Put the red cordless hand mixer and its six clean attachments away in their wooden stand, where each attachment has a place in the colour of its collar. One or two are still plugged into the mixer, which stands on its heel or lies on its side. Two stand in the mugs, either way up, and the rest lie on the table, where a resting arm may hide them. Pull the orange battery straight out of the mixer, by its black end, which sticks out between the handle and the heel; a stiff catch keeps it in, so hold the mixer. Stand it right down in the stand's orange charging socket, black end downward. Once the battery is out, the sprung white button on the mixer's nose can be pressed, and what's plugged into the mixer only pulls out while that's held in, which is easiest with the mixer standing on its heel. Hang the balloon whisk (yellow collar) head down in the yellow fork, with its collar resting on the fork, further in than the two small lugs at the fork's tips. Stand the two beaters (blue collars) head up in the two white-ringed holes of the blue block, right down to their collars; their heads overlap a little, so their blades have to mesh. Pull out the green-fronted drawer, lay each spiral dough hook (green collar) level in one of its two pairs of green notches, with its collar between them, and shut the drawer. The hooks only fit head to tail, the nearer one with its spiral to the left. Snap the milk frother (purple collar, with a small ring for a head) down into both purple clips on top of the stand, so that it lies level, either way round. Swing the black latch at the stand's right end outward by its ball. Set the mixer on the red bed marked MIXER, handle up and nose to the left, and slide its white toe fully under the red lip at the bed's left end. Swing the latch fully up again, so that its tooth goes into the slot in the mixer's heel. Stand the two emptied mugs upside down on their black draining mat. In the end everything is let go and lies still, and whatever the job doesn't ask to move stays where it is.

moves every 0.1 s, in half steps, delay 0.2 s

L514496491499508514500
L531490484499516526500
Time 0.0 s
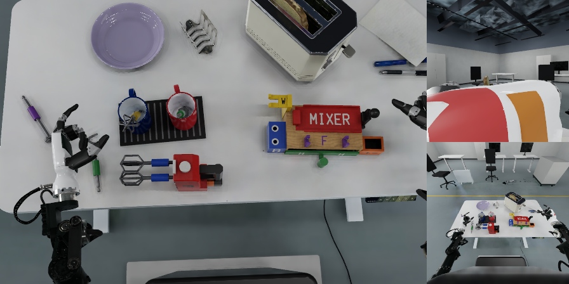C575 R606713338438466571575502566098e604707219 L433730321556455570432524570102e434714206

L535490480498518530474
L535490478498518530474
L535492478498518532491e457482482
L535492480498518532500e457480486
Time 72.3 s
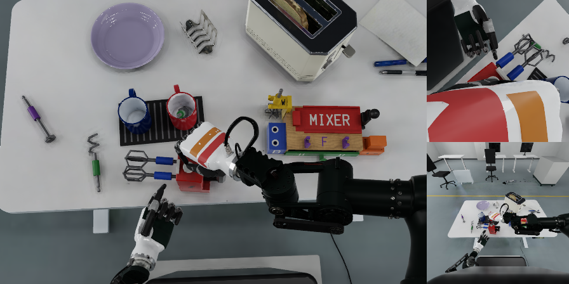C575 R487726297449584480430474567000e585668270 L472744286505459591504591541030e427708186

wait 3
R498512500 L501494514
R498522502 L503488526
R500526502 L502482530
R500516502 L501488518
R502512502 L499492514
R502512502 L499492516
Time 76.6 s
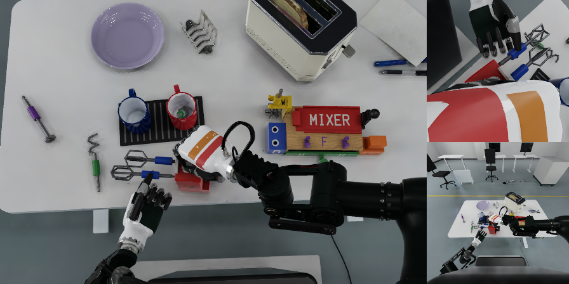C575 R485733297449583480430473566000e584672269 L466741294505458591504591541014e423707190

R508510500 L484502499
R508510500 L484502501
R508510500 L492502502
R508510500 L496502500
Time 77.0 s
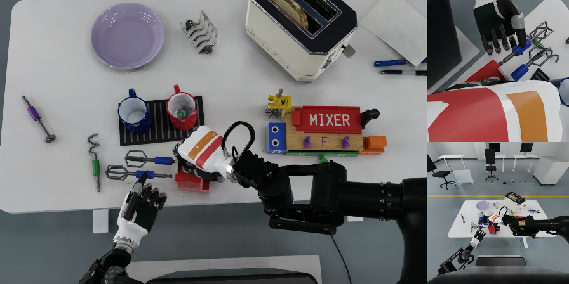C575 R485733297449583480430473566000e584672269 L463740294505458591504591541014e421706190

R508510500
R508510500
R508510500
R508510500
R508510500
R508510500
R508510500
R508510500
R508510500
R506510500
R506510500
R508486498 L499474488504506504490
R508460498 L497448476510510509490
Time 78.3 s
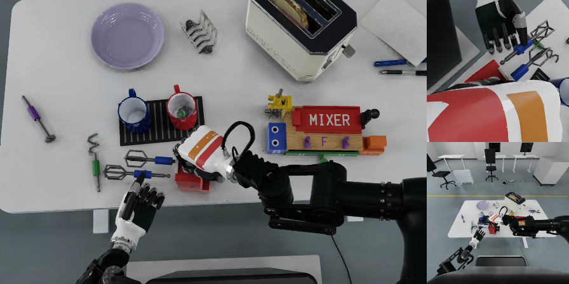C575 R485733297449583480430473566000e584671269 L462741294505459591504591541014e420705190

R516436507498500502540 L511440481515516513490
R527430515498502506540 L523446489519522517490
R543440526498506508524 L526454493519522517490
R553454529496508508507 L524460495517518515490
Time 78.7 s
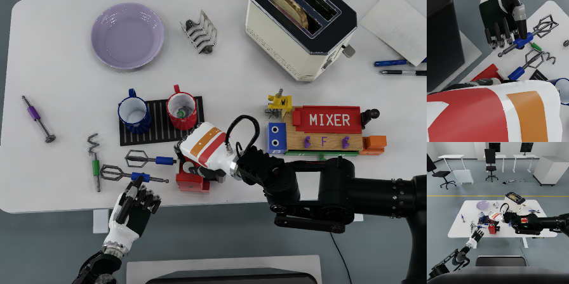C575 R489722297448582478431475568031e589666269 L464730290520451585501587550014e414701188

R554464531494508508505 L522464497513516511490
R552462531494508508500 L522466497513518511490
R556460531494510508500 L524464497515518513490
R552462531496508508500 L522466497515516513490
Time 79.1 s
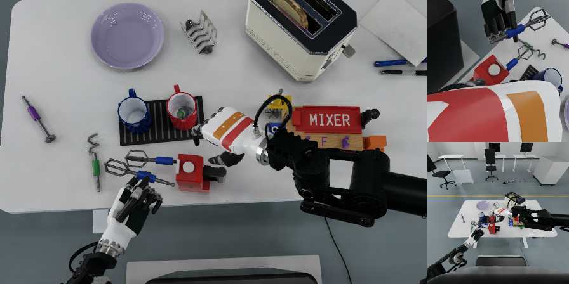C575 R499714302442578476436474572034e599661266 L468723289535445576500581559014e410698190

R552464531496508508500 L522466499515516513490
R556462531494508508500 L524468499515518513490
R554462531494508508500 L524468499515518511490
R554462533494510508500 L522470499515516513490
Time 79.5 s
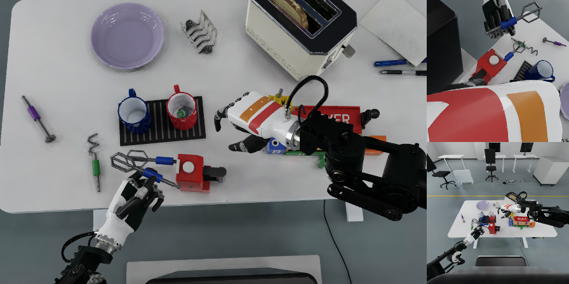C575 R509706307436573475441474576034e607657261 L472716289549441564500574568014e406695194

R556462533493510510500 L524470501515516513490
R554462533496508508500 L524472501513516513490
R556464531496508508500 L524472501515518513490
R556460531493510510500 L526472503515518513490
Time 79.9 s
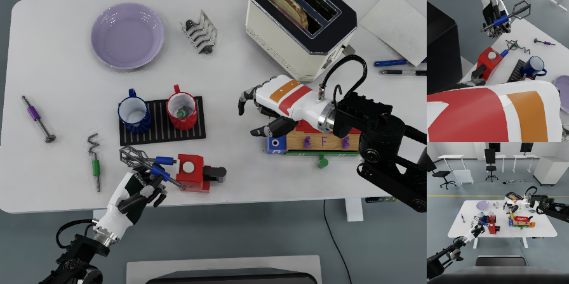C575 R520698313430567475446474580034e613654257 L476711289561441552501567575014e404693198

R556464531494510508500 L522476505513516513490
R533480520498506504500 L528474505517520515490
R512494509 L534470508521524517490e498498536
L535472512523524519490
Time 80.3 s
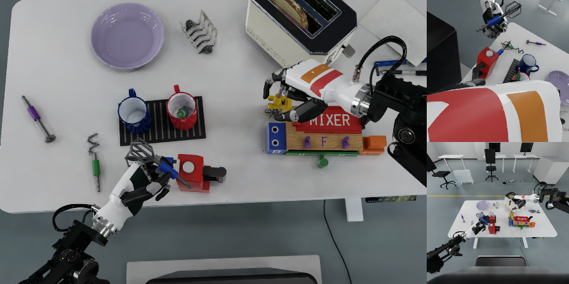C575 R529691318426562476452475584035e617651253 L482706289574443536506558581014e402691204

L535472516523522519490
L539476516523524519490
L539480516523524517490
L539482520523524517490
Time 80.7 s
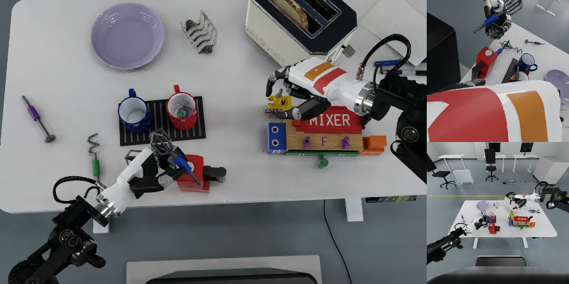C575 R529691318425562476452475584035e617651253 L488702291585449516512547587014e402691212

L541486522521524519490
L543488524523524519490
L543490524523524519490
L543492528521524519490
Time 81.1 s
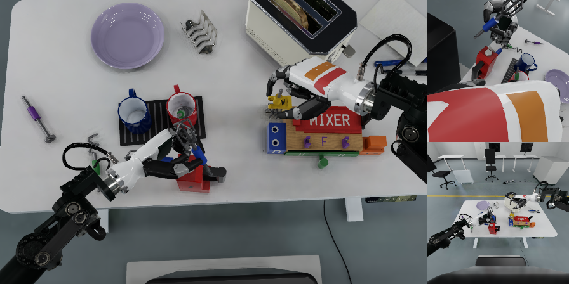C575 R529691318425562476452475584035e617651253 L496700295592461493522536591014e405690224

L545494528523524519490
L545496530523524517490
L546498530521524517490
L546500532523524519490
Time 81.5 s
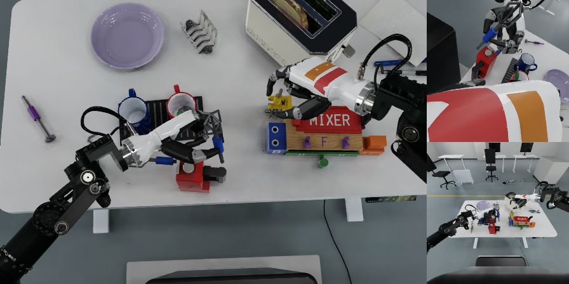C575 R529691318425562476452475584035e617651253 L506699301593479468536524590014e412687240

L546500532523524519490
L544500532519522517490
L539500528517518515490
L531502522515514511490
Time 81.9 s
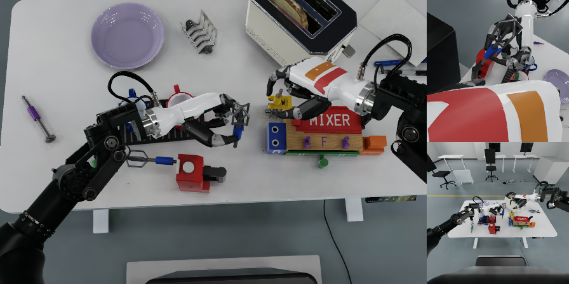C575 R529691318425562476452475584035e617651253 L514700306588496453547517586014e421683251

L517500511508508506490
L513500511506506506490
L515502511508508506490
L518500509508508506490
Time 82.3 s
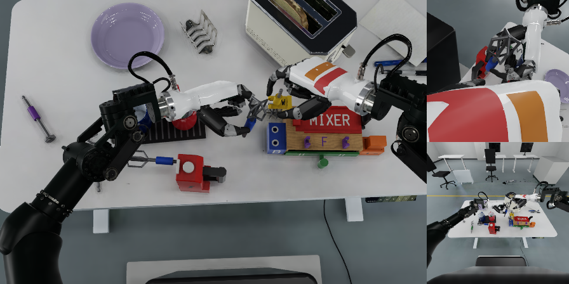C575 R529691318425562476452475584035e617651253 L519701310584506445553514583014e429679258

L516500509506508506490
L514500509506508504490
L514500509506506504490
L514502509506506504490
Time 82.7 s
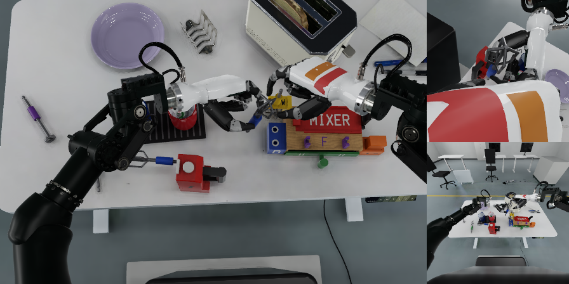C575 R529691318425562476452475584035e617651253 L521702312580512441558512581014e434676261

L512500505504504504490
L506498502
hold
hold
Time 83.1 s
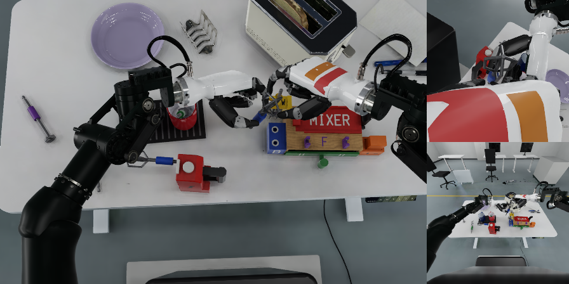C575 R529691318425562476452475584035e617651253 L523702314578516439559512580014e438674263

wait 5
R490512495498498500500
R482520493494498502500
R484518491
R486516493
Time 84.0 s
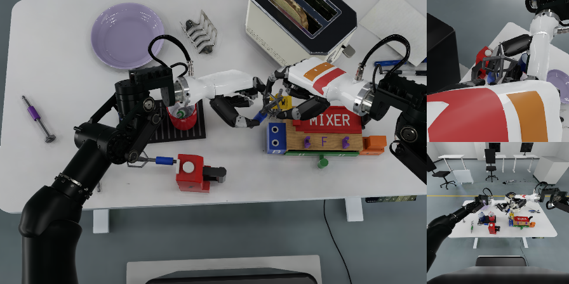C575 R528693317425561475452476584035e617652254 L523702314578516439560512579014e438674263

R486516491
R487516489498498500500
R490510491
R490508491
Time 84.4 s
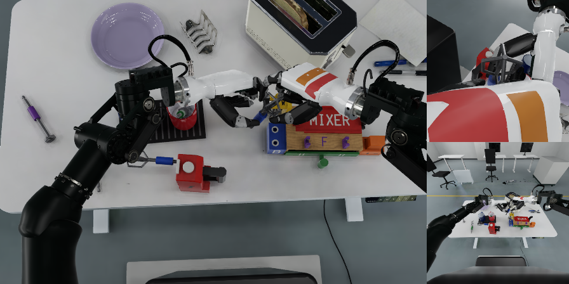C575 R526695317425561474452476585035e616653254 L523702314578516439560512579014e438674263

R490510491
R488514491
R490512491
R494506494498498500468
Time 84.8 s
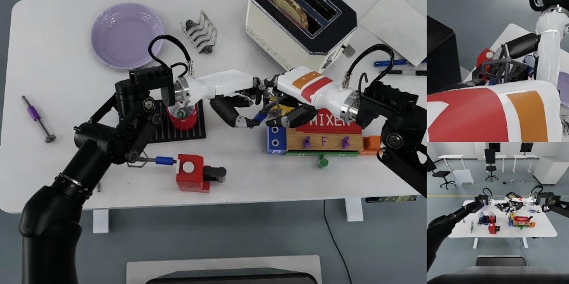C575 R524697316425561474452477585035e615654255 L523702314578516439560512579014e438674263

R496504496500498500468
R496502498500500500491
R496500498500500500494
R496500498500500502494
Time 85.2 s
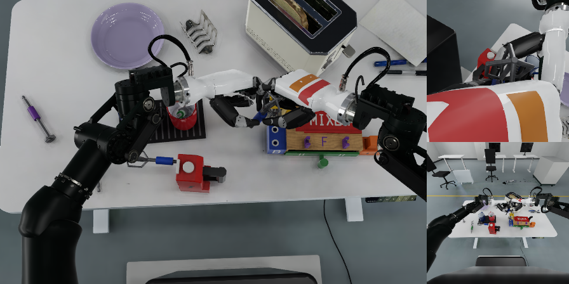C575 R524698315425561474452477585016e615655255 L523702314578516439559512580014e438674263

R498498498500498502494
R498498498
hold
hold
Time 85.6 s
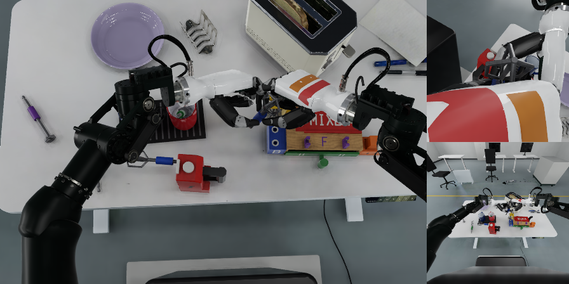C575 R524698315425560473452477585016e615655255 L523702314578516439560512580014e438674263

hold
L500500500500500498526
L500500500500500498526
L500500500500500500517
L496504504500498502505
L496502504
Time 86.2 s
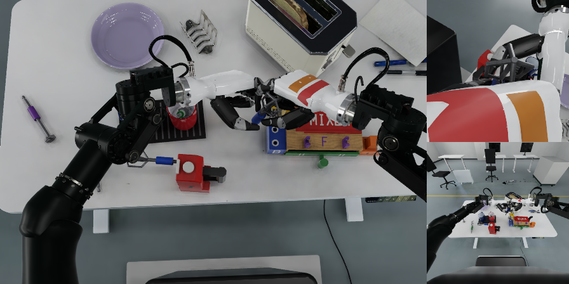C575 R523698315425560473451477584016e615655255 L524702313578515439560511579030e438674264

hold
hold
L488500509
L477496517
L475496521
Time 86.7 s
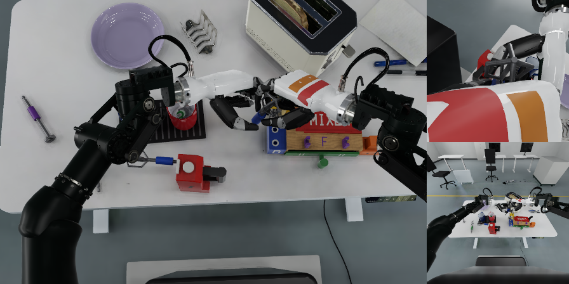C575 R523698315425560473451477584016e615655255 L523702314578516439560511579031e438674264

L485498513
L492500508
L492498508
L489498509
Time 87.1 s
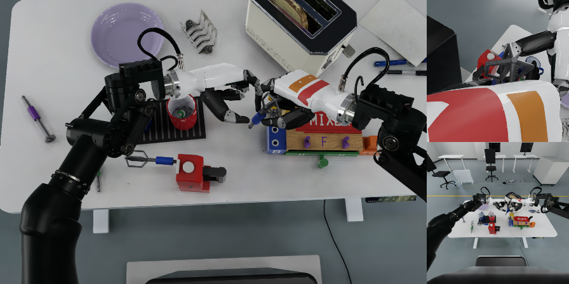C575 R523698315425560473451477584016e615655255 L519701317578515440559511580031e439672264

L489498509
L490500507
L492500508
L494500506
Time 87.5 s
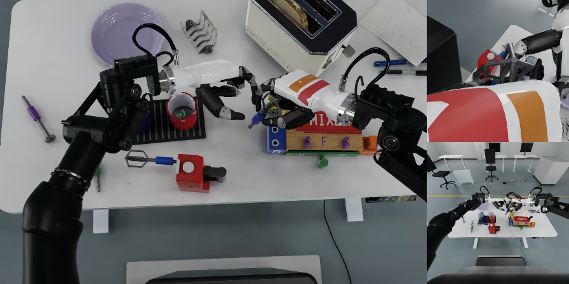C575 R523698315425560473451477584016e615655255 L516700319578515440559511580031e440671265

hold
hold
hold
hold
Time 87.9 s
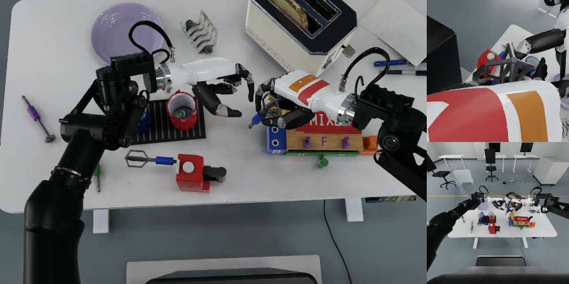C575 R523698315425560473451477584016e615655255 L516700320578515440559511580031e439670265

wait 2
R519518515503506490490 L483496483496498496500
R539534530505510480490 L464492464494494494500
R539532530503508482490 L460494464492492494500
R529542522503506488490 L464496454491490489500
R523558517503504488490 L463500444487486487500
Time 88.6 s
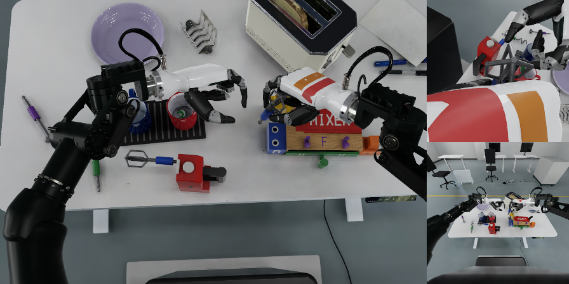C575 R530703319430568478454480586016e615655255 L510699315580511442557513581031e429673260

R519562513501504490490 L463506444487486489500
R515560513502504492490 L467508450487486487496
R513566511500504492490 L466508454485484487500
R512564509500502494490 L466512458485484489500
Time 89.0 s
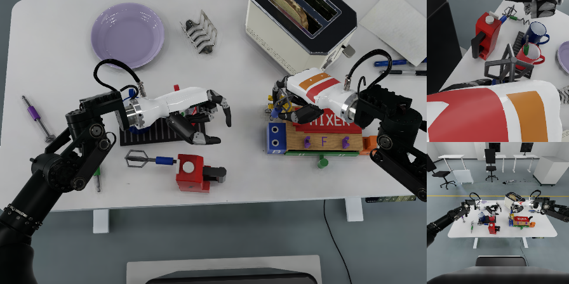C575 R534713323434573482455481587016e614657256 L504699305586500449551515585031e416678250

R512564509500502494490 L468512460485484487500
R514568507500502494490 L466516462483482485500
R508558504500502494490 L472514468485486487500
R504554502e488534501 L470516466483484487500
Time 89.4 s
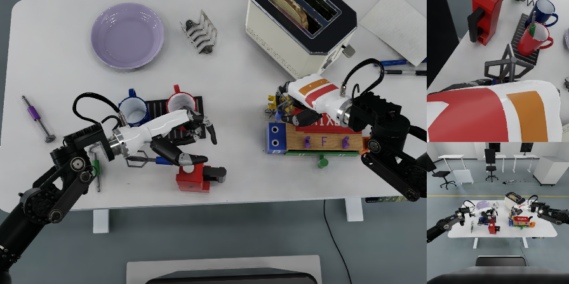C575 R538728326438577485457482588016e612663257 L497701296591485462541521589031e406682236

R500552502e488538499 L462518462481478483500
R498534498 L460526460477476481500e478516421
R496510498 L462526462477476481500e484514425
R496498500 L464526468477476481500
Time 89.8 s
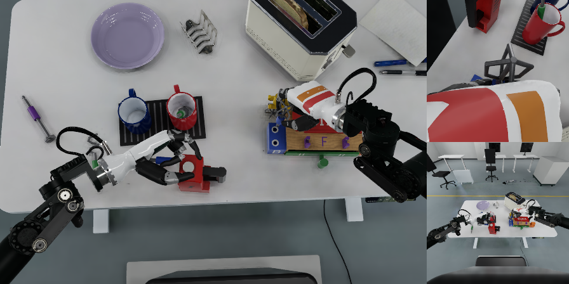C575 R539737326439578485457484589016e610668258 L491704290593472475532528590031e401684225

R496500500 L463528470477478481500
R496500498 L465530474477478481500
L467530478477476483500
L469530480477476483500
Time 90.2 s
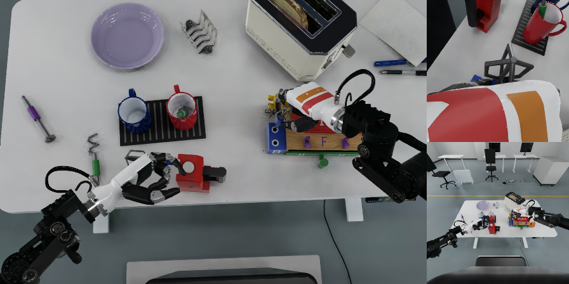C575 R539738326439578485457483589016e609669258 L484709284590456497522538590031e399686212

L469532482477476481500
L471534486477476481500
L470536490477476481500
L472538495479476481500
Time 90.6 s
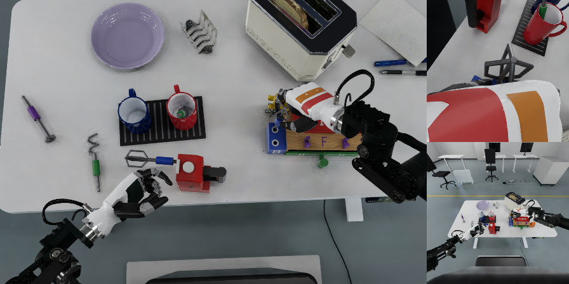C575 R538738326439578485457483589016e609669258 L477715280581445520513551585031e399687203

L474538499477478483500
L476540501477478483500
L478542505477476481500
L479542511477476481500
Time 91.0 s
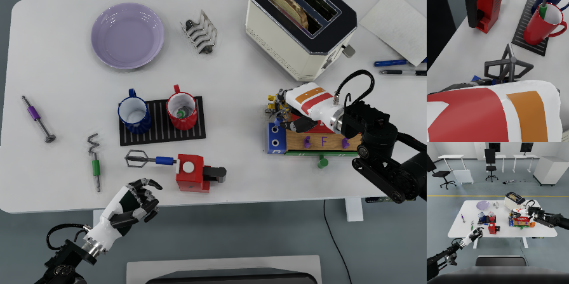C575 R538738326439578485457483589016e609669258 L472723280568440542507563578031e402691197

L481544513479476483500
L483546523479476483500
L487546527479478483500
L493528520489488489500
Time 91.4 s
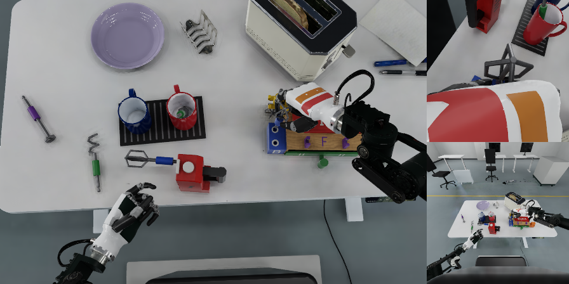C575 R538738326439578485457483589016e610669258 L467733283547441565504575566031e407696194

L499518522492492494500
L499518528492492494500
L501516526494494494500
L499514522496494496500
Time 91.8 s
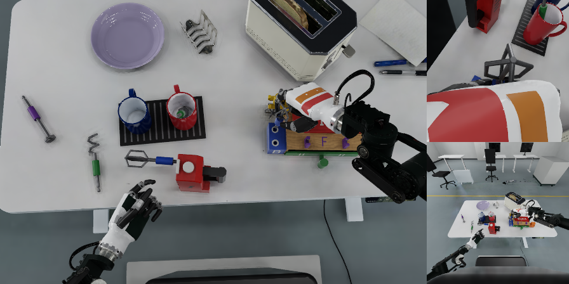C575 R538738326439578485457483589016e610669258 L467738287539443572504580560031e411700194

L499510518498494498500
L499510516498496498500
L499508514496496498500
L499508512
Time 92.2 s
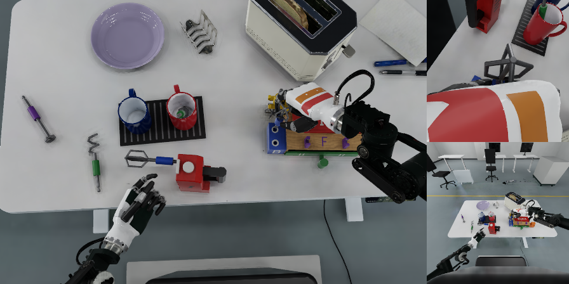C575 R538738326439578485457483589016e610669258 L467741291535444575504581558031e414703197

L499506512498498498500
L497506512498496496500
L498502508
L498500504
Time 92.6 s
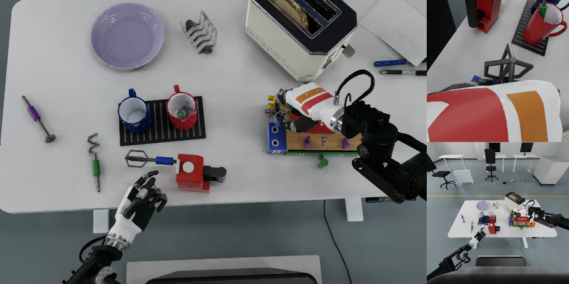C575 R538738326439578485457483589016e610669258 L467743293532445577505582556031e416704198

L498500504
L498498502
L498498502
hold
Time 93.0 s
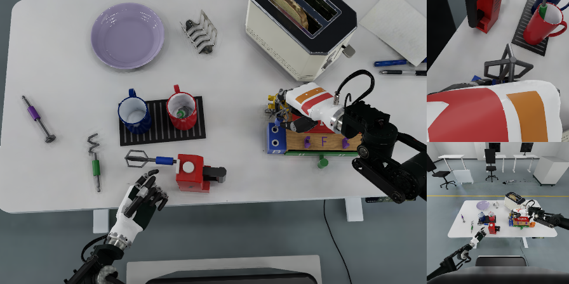C575 R538738326439578485457483589016e609669258 L468743294531445578505582556031e416705198

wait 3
R500512502498500502490
R500520502494500502490
R500520500494500502490
R498514500
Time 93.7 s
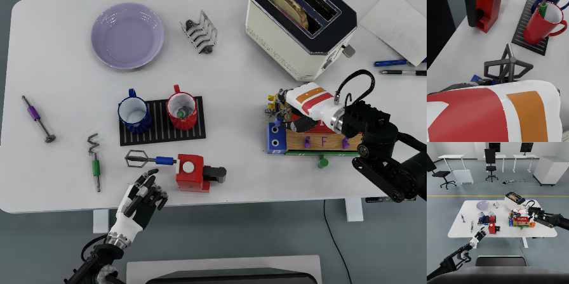C575 R539740326438577484457485589016e609670258 L467743294531445577505582557031e416705198

R498516500
R496512500
R496512498
R498514500
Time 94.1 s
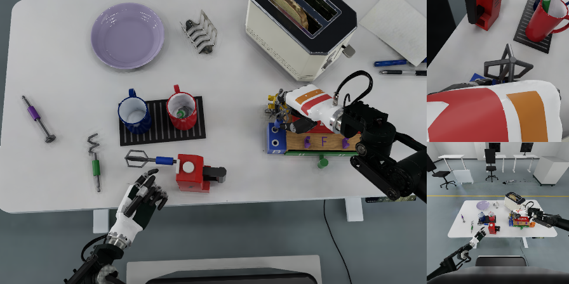C575 R539743326438576483457486589016e608672258 L467743294531445577505582557031e416705198

R498514500
R498508500
hold
hold
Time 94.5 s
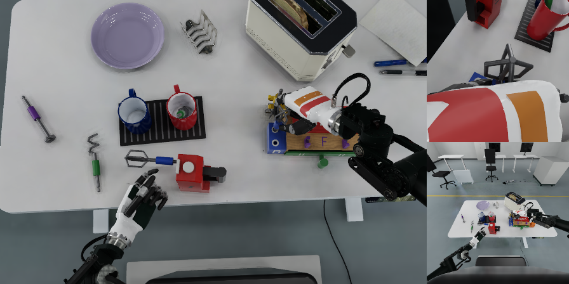C575 R539745326438576483457486589016e607673258 L467743294531445577505582557031e416705198

hold
R498510500
R498518500
R500518500
R500510500
